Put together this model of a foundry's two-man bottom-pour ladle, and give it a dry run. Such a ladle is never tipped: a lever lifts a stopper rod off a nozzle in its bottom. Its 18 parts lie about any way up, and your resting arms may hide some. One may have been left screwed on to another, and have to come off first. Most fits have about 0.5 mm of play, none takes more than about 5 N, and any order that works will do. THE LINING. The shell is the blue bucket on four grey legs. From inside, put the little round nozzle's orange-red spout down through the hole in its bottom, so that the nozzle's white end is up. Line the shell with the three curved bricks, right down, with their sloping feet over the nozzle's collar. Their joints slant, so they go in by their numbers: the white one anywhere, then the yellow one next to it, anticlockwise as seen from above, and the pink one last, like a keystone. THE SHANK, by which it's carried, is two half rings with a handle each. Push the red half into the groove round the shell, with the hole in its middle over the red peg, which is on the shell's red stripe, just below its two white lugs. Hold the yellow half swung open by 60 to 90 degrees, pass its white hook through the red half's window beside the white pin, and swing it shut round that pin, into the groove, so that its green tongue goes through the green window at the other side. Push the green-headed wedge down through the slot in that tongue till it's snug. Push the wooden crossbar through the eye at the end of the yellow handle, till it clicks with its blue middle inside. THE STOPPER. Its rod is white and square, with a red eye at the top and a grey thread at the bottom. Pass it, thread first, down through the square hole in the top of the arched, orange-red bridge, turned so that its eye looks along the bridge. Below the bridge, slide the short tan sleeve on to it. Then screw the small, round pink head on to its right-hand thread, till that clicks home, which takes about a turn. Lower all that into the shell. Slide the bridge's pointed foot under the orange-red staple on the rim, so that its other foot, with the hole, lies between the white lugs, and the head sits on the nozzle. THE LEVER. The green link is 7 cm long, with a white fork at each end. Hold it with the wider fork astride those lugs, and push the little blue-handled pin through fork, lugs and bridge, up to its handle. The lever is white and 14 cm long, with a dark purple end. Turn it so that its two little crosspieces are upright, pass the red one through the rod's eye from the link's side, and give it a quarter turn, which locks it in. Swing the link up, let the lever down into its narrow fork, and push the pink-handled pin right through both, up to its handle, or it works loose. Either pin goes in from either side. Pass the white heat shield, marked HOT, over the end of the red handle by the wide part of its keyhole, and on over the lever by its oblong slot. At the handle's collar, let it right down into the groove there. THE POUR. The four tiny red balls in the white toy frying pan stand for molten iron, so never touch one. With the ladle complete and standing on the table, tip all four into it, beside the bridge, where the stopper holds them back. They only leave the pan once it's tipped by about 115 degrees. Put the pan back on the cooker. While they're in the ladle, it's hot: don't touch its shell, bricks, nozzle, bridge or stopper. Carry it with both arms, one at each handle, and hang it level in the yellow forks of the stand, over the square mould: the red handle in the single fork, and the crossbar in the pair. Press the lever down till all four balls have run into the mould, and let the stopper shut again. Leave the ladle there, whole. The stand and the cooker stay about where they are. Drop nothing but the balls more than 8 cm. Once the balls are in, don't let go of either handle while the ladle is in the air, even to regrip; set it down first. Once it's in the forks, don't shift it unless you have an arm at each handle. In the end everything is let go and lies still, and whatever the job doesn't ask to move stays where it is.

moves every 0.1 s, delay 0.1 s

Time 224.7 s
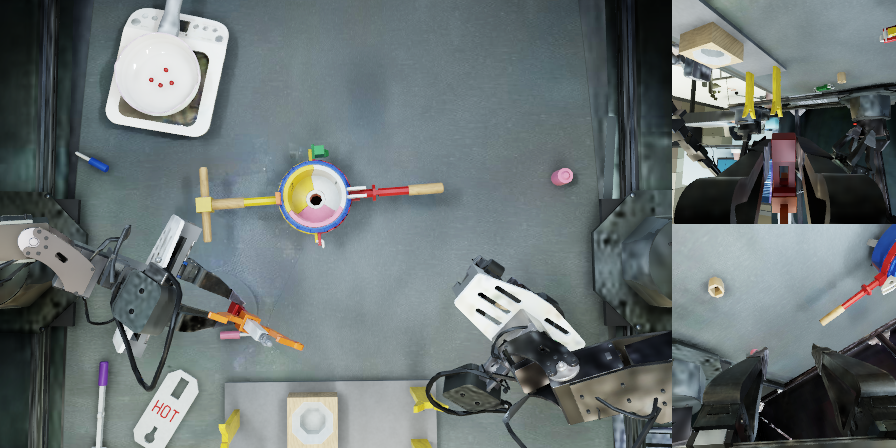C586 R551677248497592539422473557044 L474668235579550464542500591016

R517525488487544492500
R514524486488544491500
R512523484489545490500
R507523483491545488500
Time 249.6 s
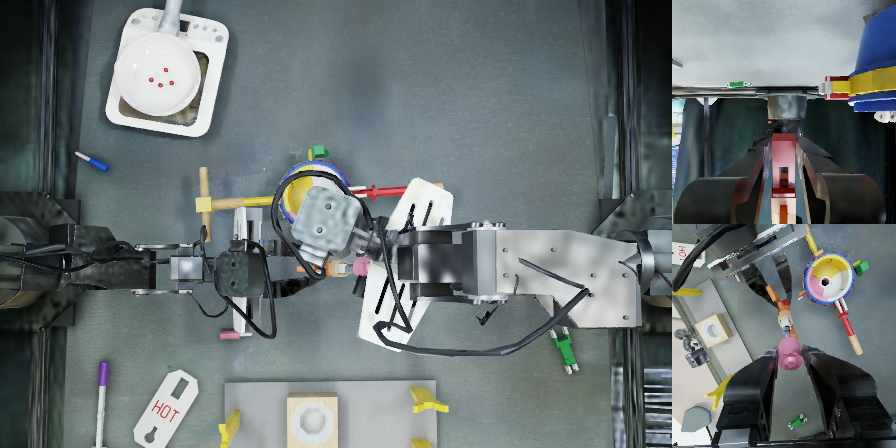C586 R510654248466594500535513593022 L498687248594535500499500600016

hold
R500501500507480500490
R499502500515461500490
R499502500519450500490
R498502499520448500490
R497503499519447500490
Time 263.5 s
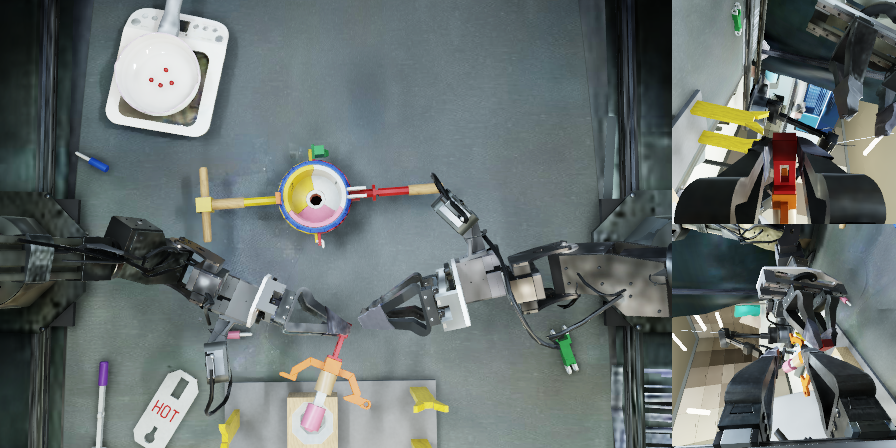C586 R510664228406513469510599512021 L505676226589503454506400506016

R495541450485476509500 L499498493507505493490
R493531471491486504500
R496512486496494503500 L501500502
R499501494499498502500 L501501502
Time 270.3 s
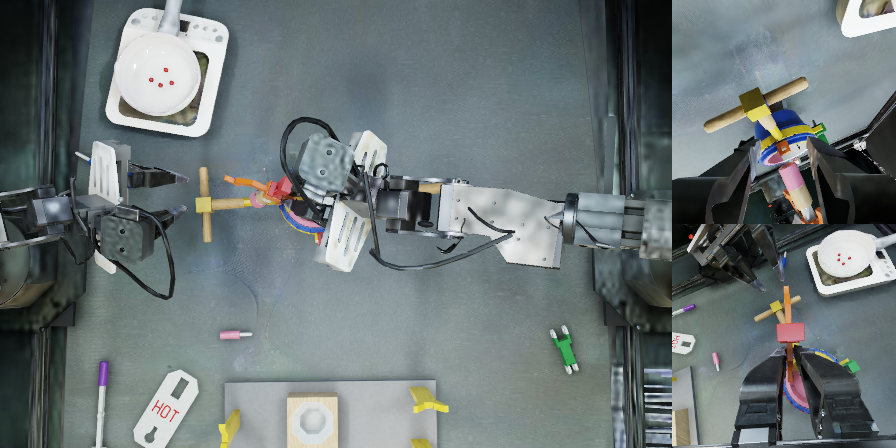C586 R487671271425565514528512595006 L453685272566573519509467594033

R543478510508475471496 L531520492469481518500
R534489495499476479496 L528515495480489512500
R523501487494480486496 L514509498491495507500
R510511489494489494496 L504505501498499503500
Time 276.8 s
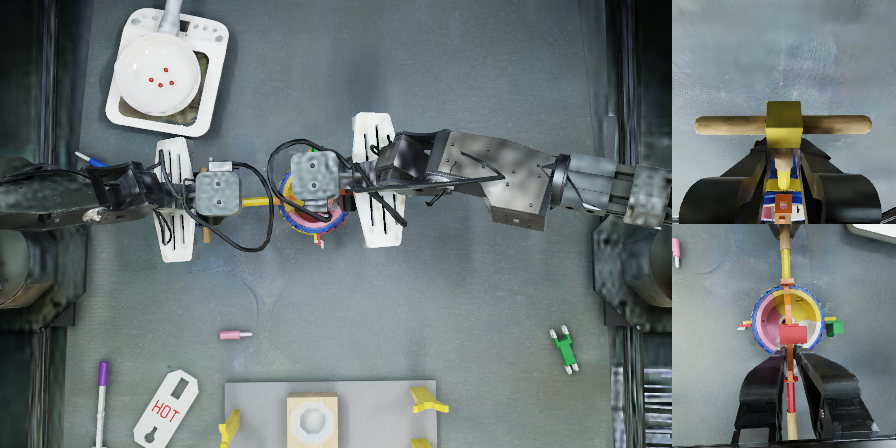C586 R502685272453588498493498600006 L464699270549587505492499600013

R501505502
R501505502
R502506502
R502506502
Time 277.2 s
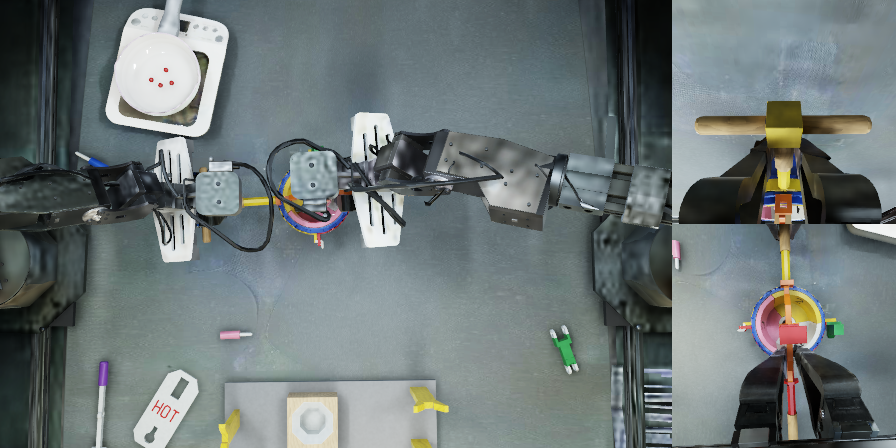C586 R501685272452588498493498600006 L464699270549587505492499600013

R502505502
R503505502
R503505502
R502505502
R502505501
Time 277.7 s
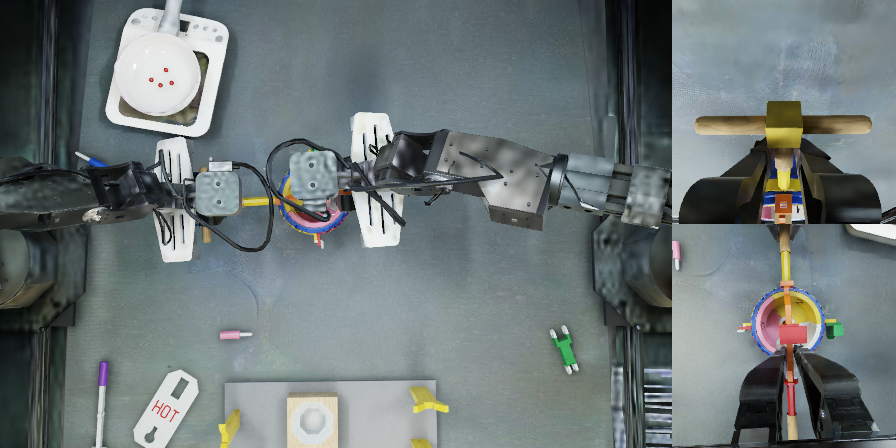C586 R501685272452588498493498600006 L464699270549587505492499600013

R502505501
R502503501
R503502502
R503500502
R503499502
R503499502
R502500502
R502499502
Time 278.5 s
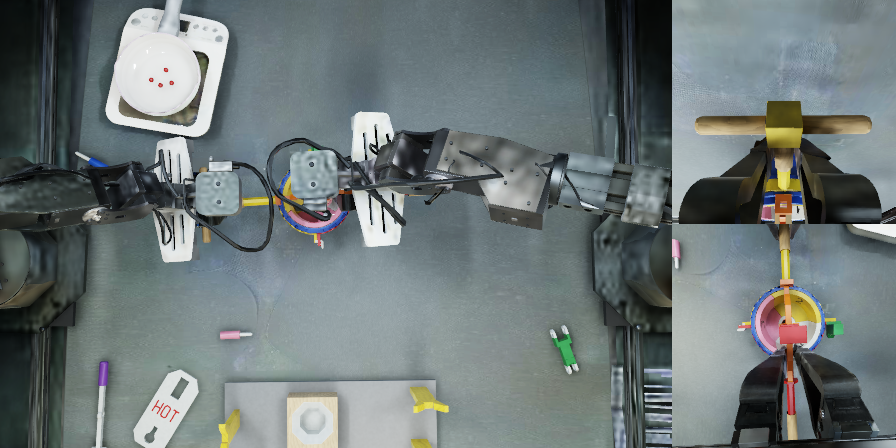C586 R501685272452588498493499600006 L464699270549587505492499600013

R501498502
R501499502
R501499502
hold
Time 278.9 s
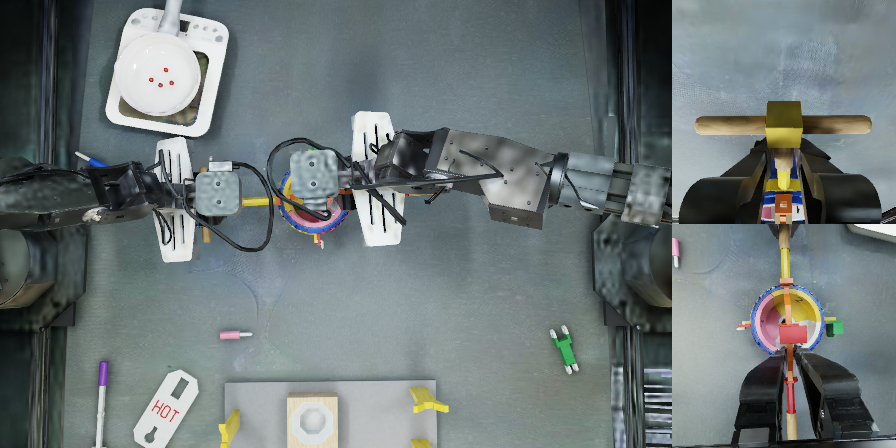C586 R502685273453588498493499600006 L464699270549587505492499600013

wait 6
R500499499
hold
R500500498
hold
R499500499
R499501499
R499502499
R500503499
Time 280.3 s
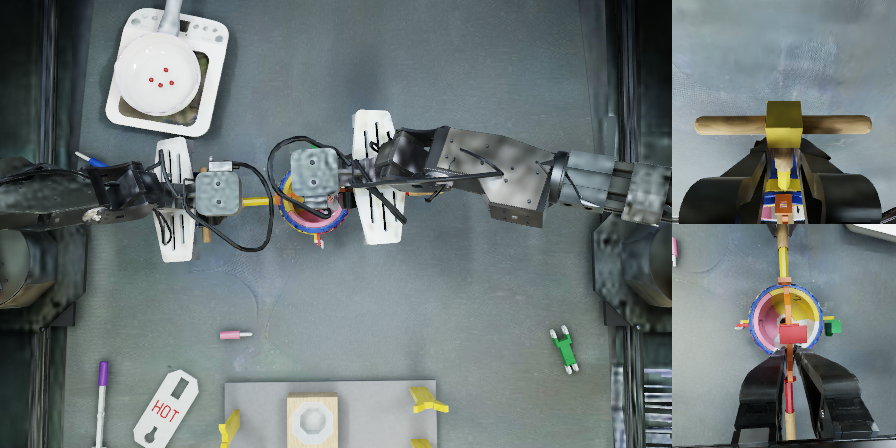C586 R502685273453588498493498600006 L464699270549587505492499600013

R500504499
R501504498
R501504498
R502504498
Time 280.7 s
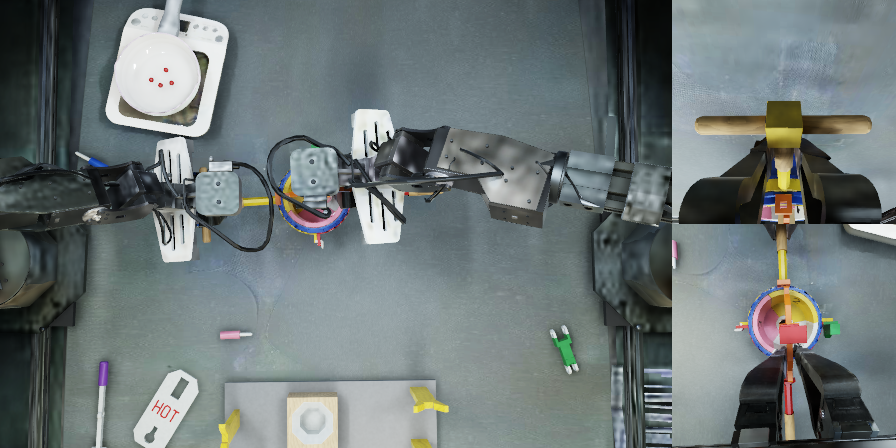C586 R501685273452588499493498600006 L464699270549587505492499600013

R502504498
R502504498
R502504498
R501503498
R501503499
R501501499503500499496
R501497499506500500496
R501498498510500500496
R501498498511500500496
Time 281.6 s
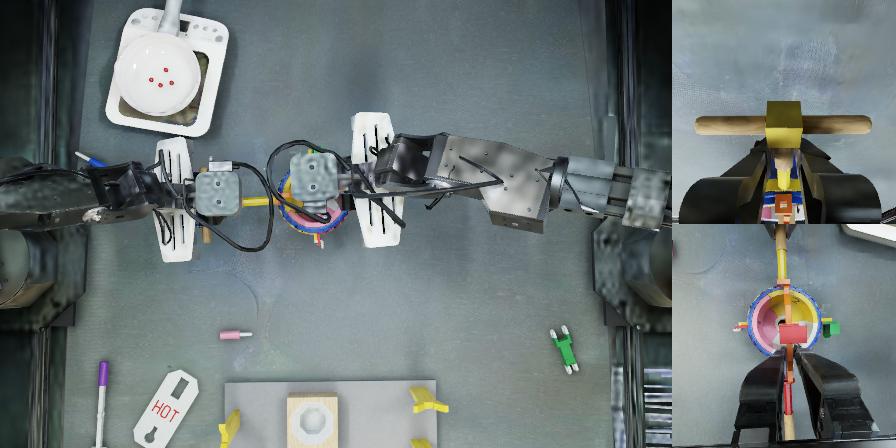C586 R501685273452588504494492600006 L464699270549587505492499600013

R501498498511500501496
R501499498509500501496
R501500499506500501496
R501501499
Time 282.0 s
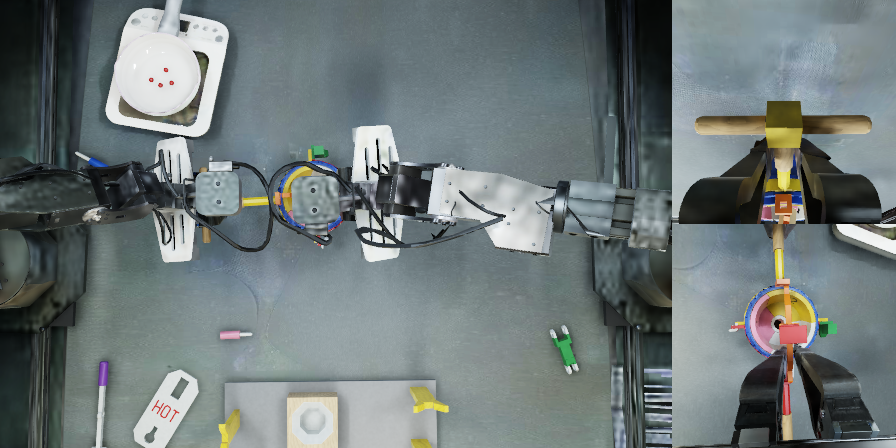C586 R501685272451586513494481598006 L464699270549587505492499600013

hold
R501501499
R500501498
R501501497
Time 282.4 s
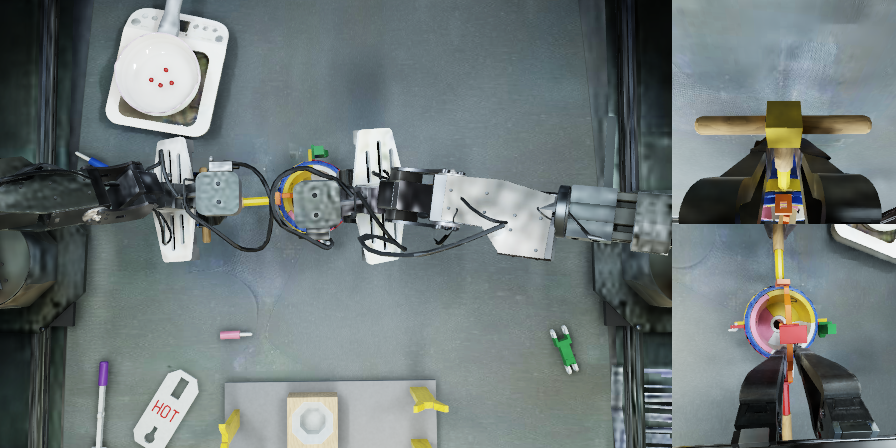C586 R501685272451586514494480598006 L464699270549587505492499600013

R501501497
R501501496
R500501496498500499496
R501501497496499499496
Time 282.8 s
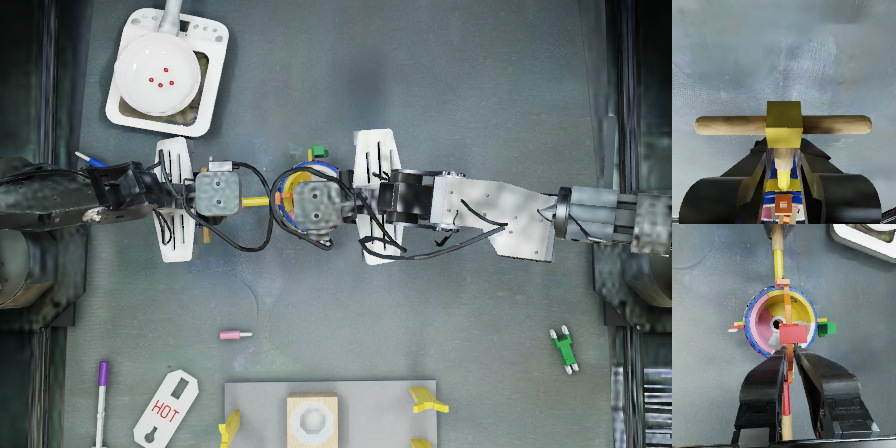C586 R502685272451586514494480598006 L464699270549587505492499600013

R501501499492499499496
R499500501489500500496
R498500501488501499496
R498500500488501499496
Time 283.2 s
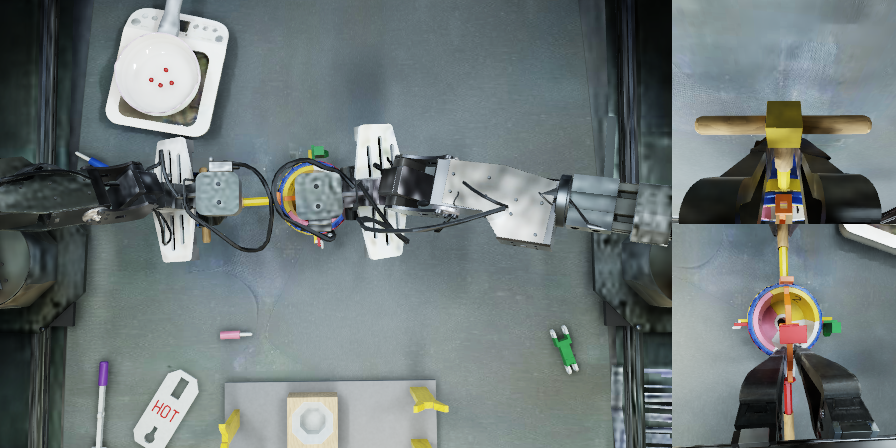C586 R502686272452587506493489599006 L464699270549587505492499600013

R497499501492501500496
R496499501495500501496
R497499501
R497499501
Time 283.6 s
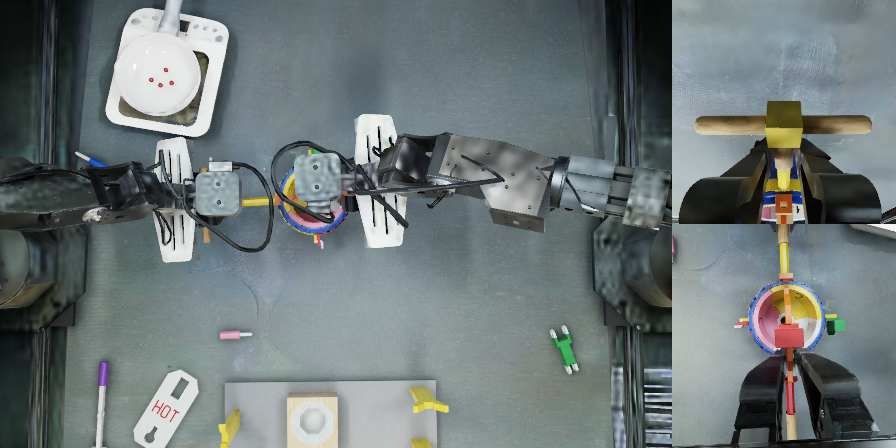C586 R502687273453588499493498600006 L464699270549587504492499600013

R497499500
R497499500
R497498500
R497498500
R498498500
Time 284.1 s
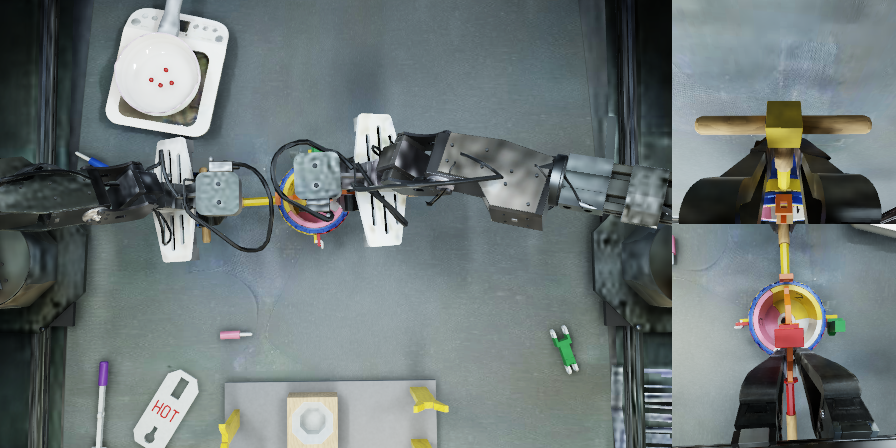C586 R502687273453588498493498600006 L464699270549587504492499600013

R498498500
R498498501
R499498501
R499498501
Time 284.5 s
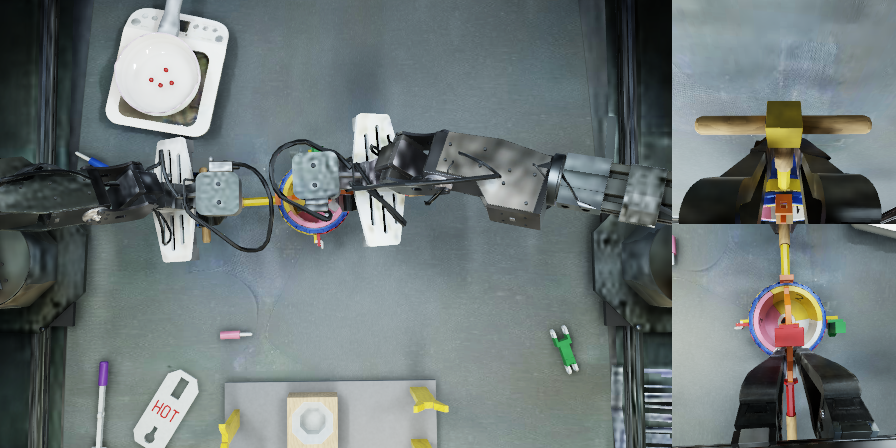C586 R502687273453588498493498600006 L464699270549587504492499600013

R499498500
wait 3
R500502500501500500508
R499504501
R499504501
R499505501
R500504501500501499500
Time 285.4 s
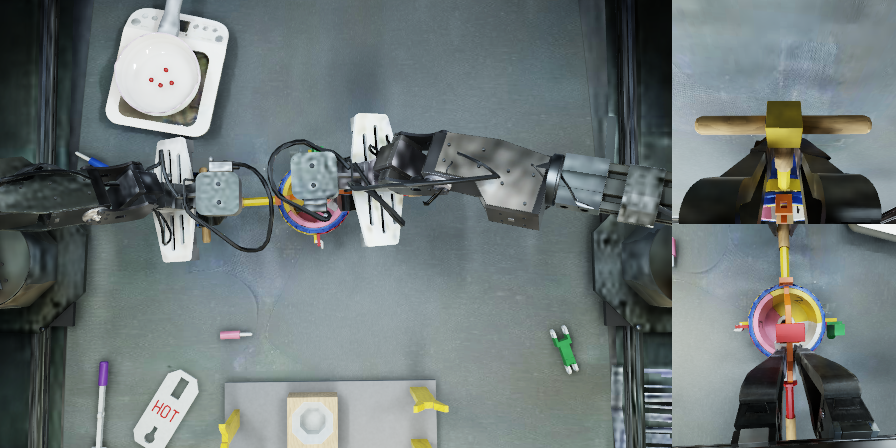C586 R501687273452588499493498600006 L464699270549587504492499600013

R499504501
R498504500
R496503500500500498500
R495503501
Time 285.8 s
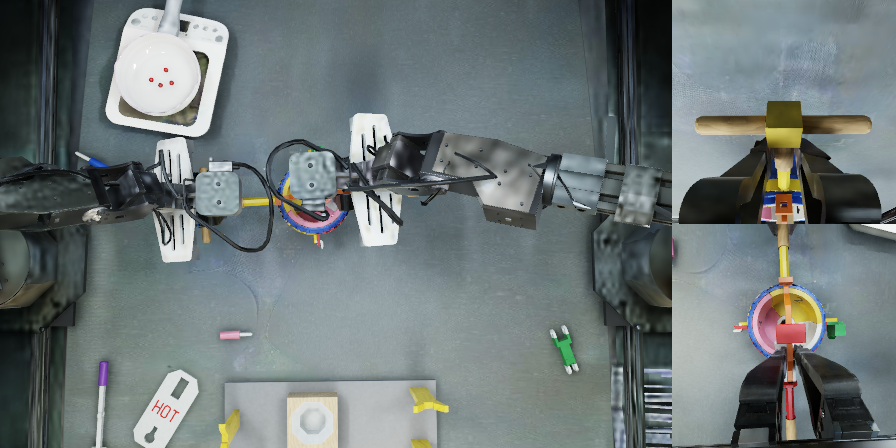C586 R501687273453588499493498600006 L464699270549587504492499600013

R495503500
R496502500
R495501501500501501500
R496502500
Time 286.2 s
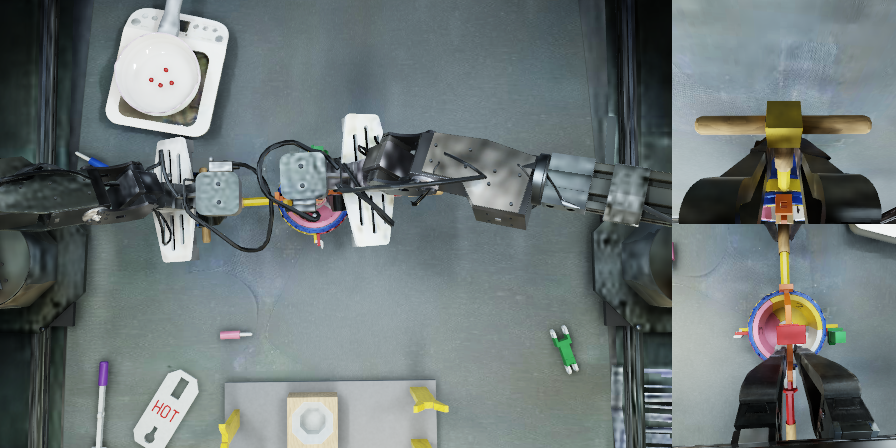C586 R499687273453589498493498600006 L464699270549587504492499600013

R495501500
R497501501
R498501501
R499502501
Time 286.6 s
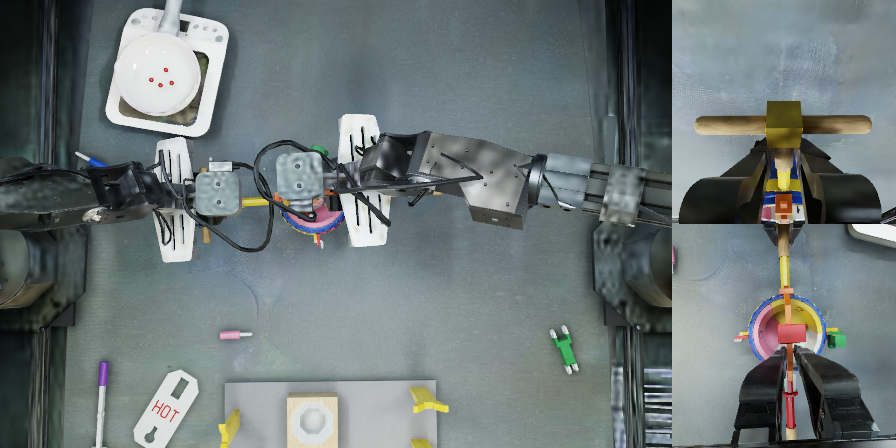C586 R498687272453588498493498600006 L464699270549587504492499600013

hold
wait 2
R500502500
hold
hold
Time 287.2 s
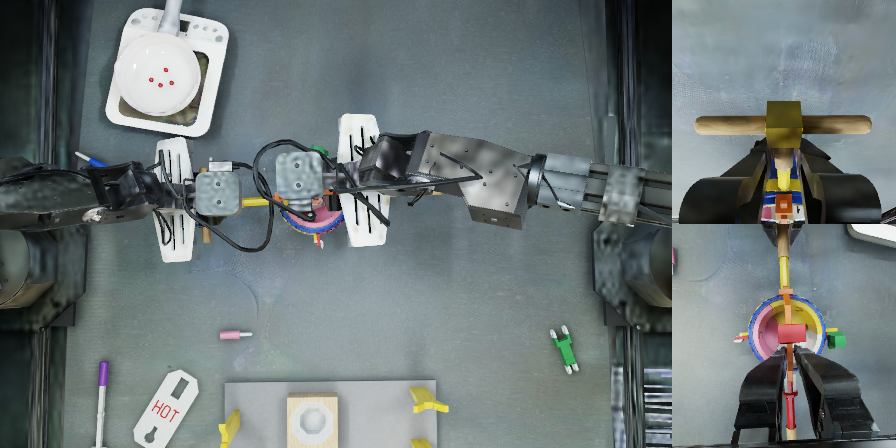C586 R498687273453588499494498600006 L464699270549587504492499600013

hold
R501500500
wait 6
R501500500
R502500500
R503500500
R504500500
R504500499
R504499499
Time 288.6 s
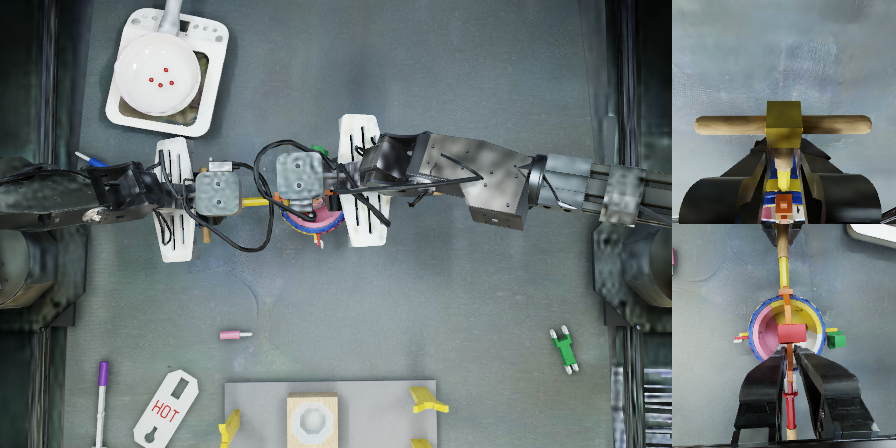C586 R498687273452588499494498600006 L464699270549587504492499600013

R503499499
R503500499
R503500499
R503500499
R503499499
R502499499
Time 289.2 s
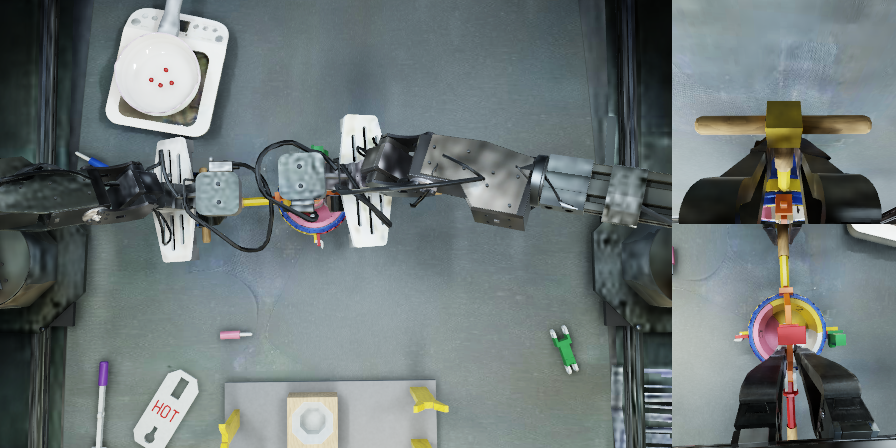C586 R498687272453588499494498600006 L464699270549587504492499600013

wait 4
R499499500
hold
R498499500
R497499500
R498500500
R498500500
R498500500
R498500500
R498500500
R498500501
R498500501
hold
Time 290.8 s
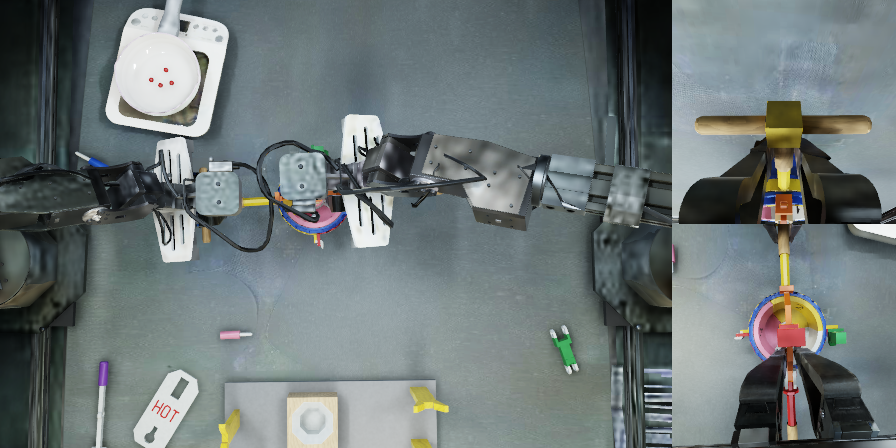C586 R499687272453588499494498600006 L464699270549587505492499600013

hold
hold
hold
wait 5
R500500500500500500514 L501500500500500500514
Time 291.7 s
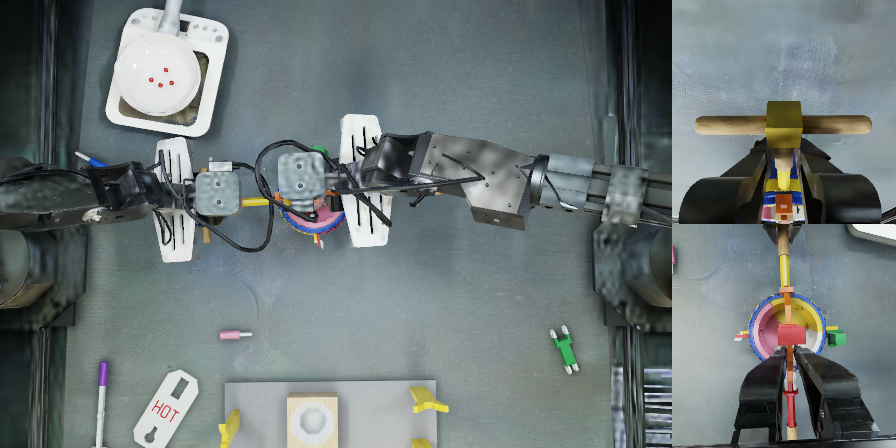C586 R498687272453588499494498600006 L464699270549587505492499600013

R500501500500500500508 L500500500500500500514
L500500500500500500511
hold
hold
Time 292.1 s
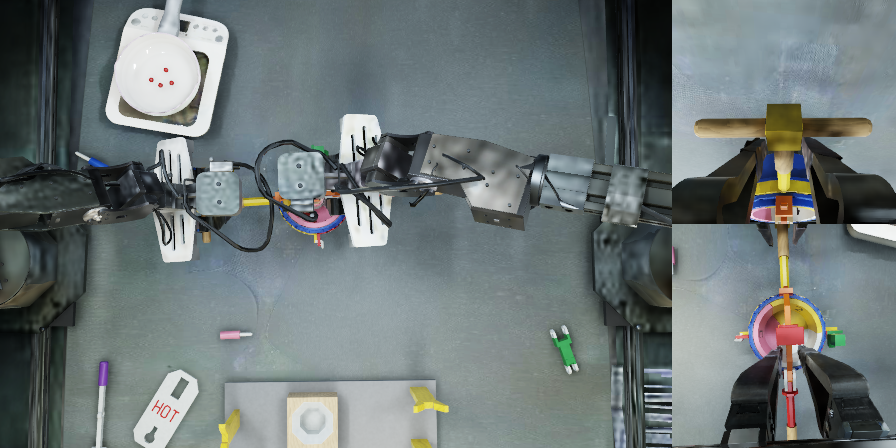C586 R498687272453588499494498600014 L464699270549587504492499600026

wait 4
R507488500 L493488499
R514476501 L487476499
R524469488502494499533 L474470507503503504509
R531469476503489498533 L463471517506505507509
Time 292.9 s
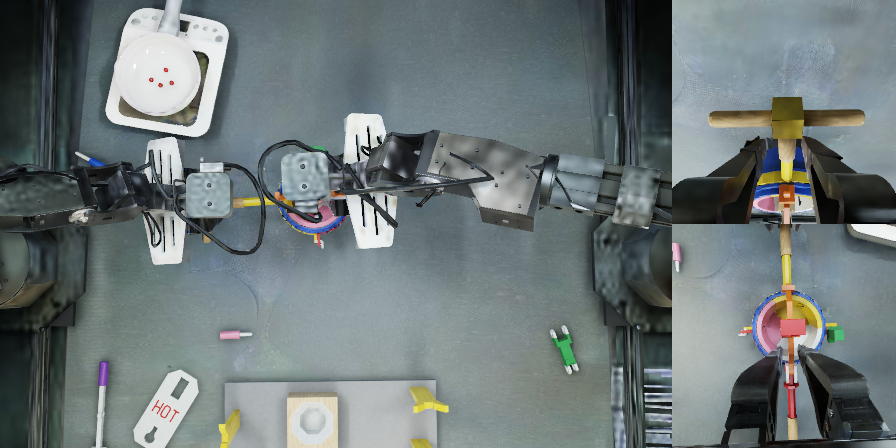C586 R501681271453588498492498600025 L460693269547588504494499600029

R539485456505480494521 L452486532510512514505
R542499438507473492500 L445501542512517520500
R546511431508468491500 L438513543509520524500
R550515433508466491500 L435517540506521525500
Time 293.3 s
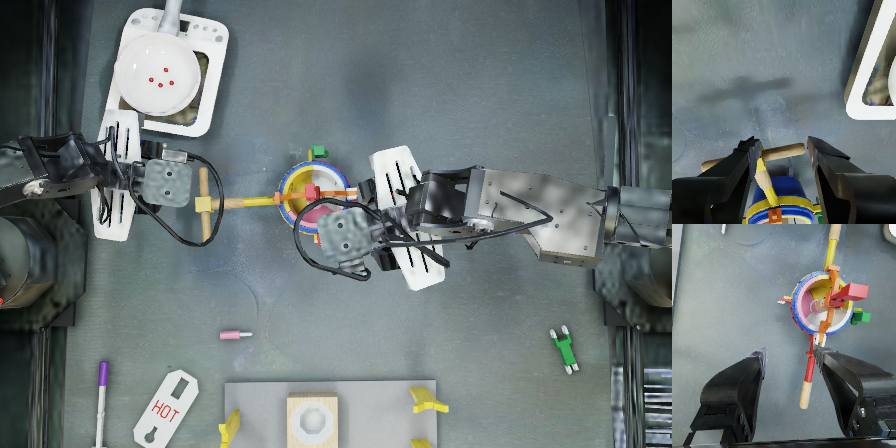C586 R515678254461592493464492593046 L440692281528596508517487598034

R555518441508465491500 L431520531500523525500
R559520446508465491500 L427523523495525526500
R564522451509464491500 L450516512494515517500
R568523456509462491500 L476509503496505509500
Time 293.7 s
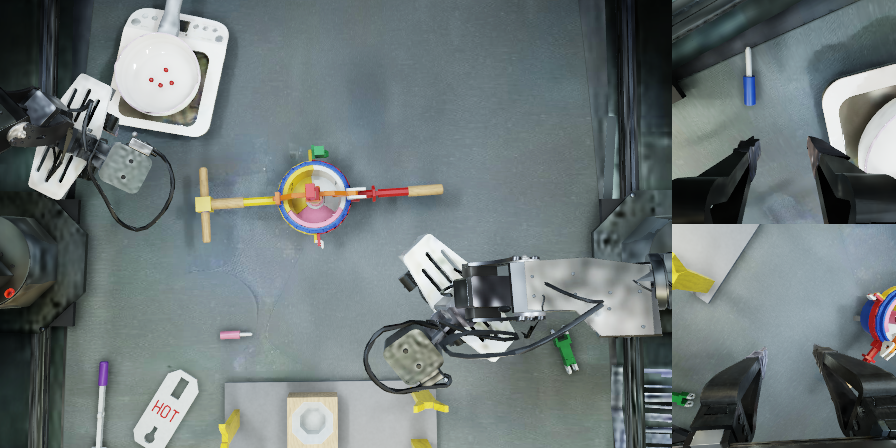C586 R531683236472595488431489572046 L420697290505600503544495590034

R572526464510460491500 L494504498498501503500
R575527470510459492500 L497503497
R578529479511458491500 L498502497
R579529487512456491500 L498502497
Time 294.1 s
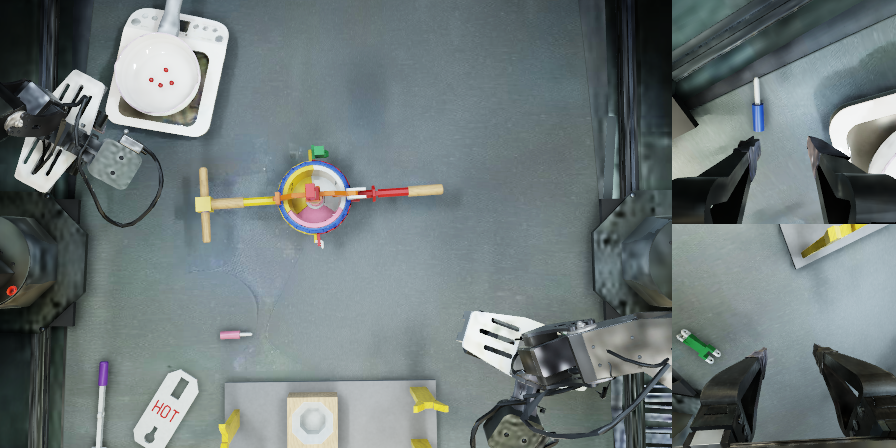C586 R558691222487599489403489523046 L417699291500600501546499589034

R579531498512455491500 L499502498
R577531506512454491500
R551522508509471494500
R526513507506487496500
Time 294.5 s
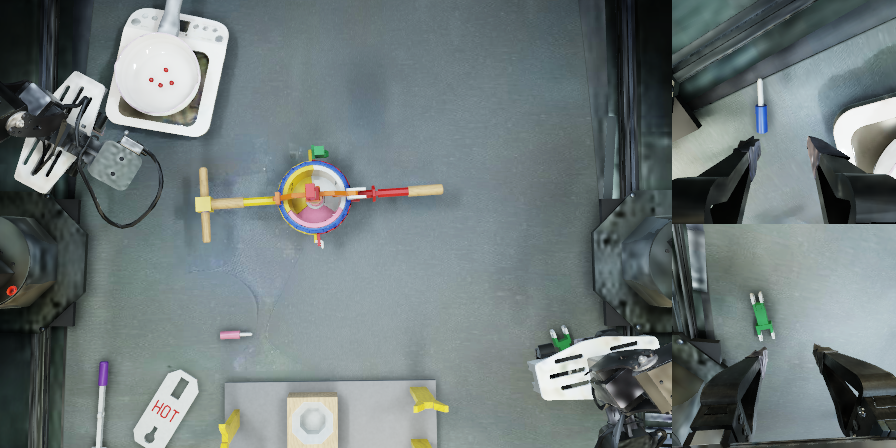C586 R581699221497600497404496471046 L416699290500600500546500589034

R510507507503497497500
R507506506503499497500
R507506506503499497500
R506505505502500497500
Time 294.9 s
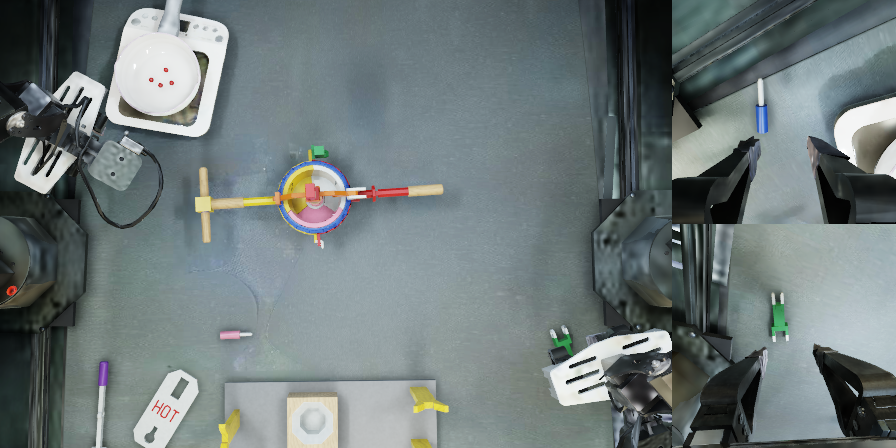C586 R582699221497600498405496469046 L416699290500600500546500589034

R504504504
R503503502
R502502501
hold
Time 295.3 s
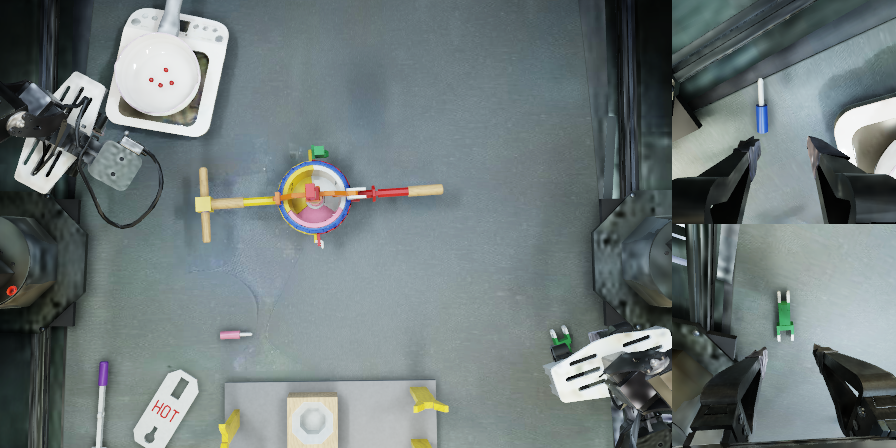C586 R583700222498600499405498469046 L416699290500600500546500589034

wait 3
R500508500 L497507495
R501516499 L493516489
R501520499 L494521488
R500521499 L495522490
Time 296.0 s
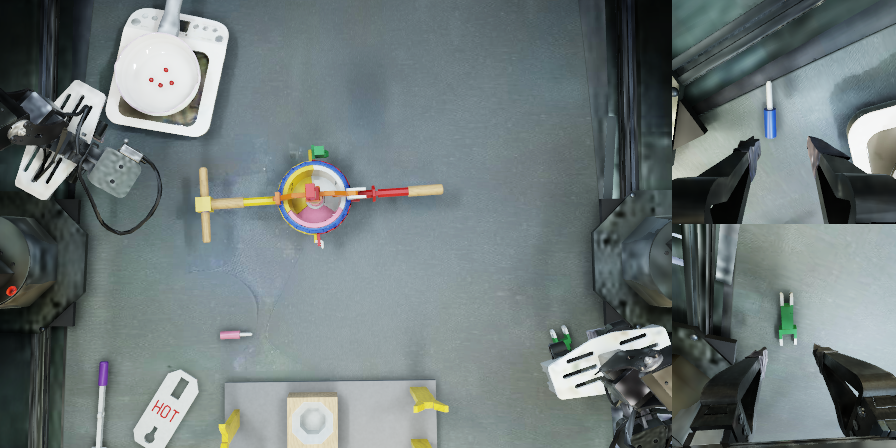C586 R584705222499600499405499469046 L415703287500600500547500588034

R500517499 L497521494
R500514499 L498519497
R500511499 L499515499
R500510499 L499513500
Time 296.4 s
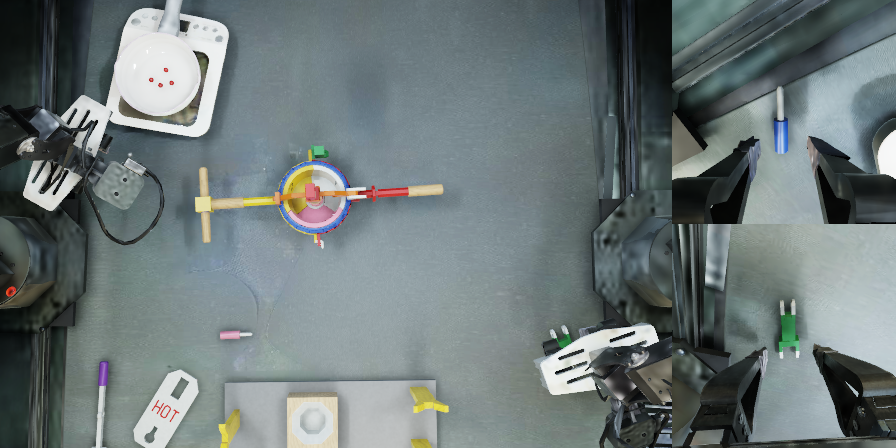C586 R584710222499600499405499469046 L414710286500600500547500588034

R501506500 L499508500
R501503500 L499504500
L499502499
hold
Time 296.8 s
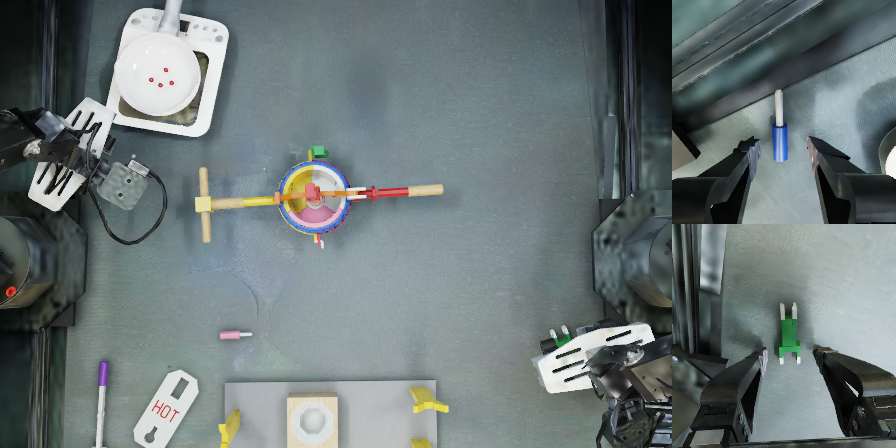C586 R584712222499600499405499469046 L414711286500600500547500588034

hold
hold
hold
hold
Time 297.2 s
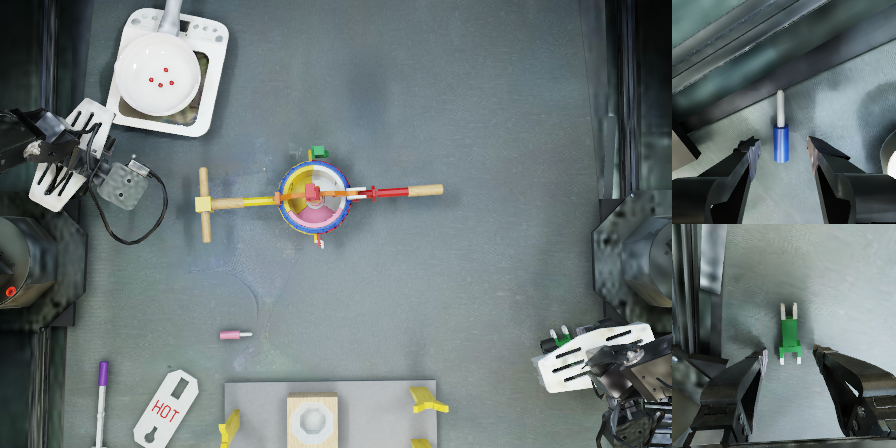C586 R584712222499600499405499469046 L414712286500600500546500589034

R499500499500499501465 L499500500500500500465
R499500499500499501465 L499500500500500500465
R500500499500500500477 L500500500500500500478
R501500500500500500490 L500500500500500500491
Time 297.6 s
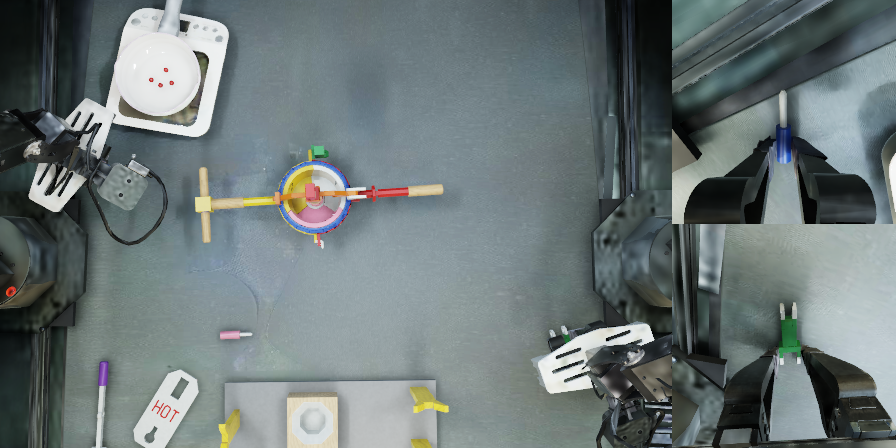C586 R584712222499600499405498469022 L414712286500600500546500589010

R500500500500500500490 L500500500500500500491
R501500500500500500490 L500500500500500500491
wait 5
R500485500 L500484500
R501471500 L500469500
R494462501499508503490 L506449501502500497491
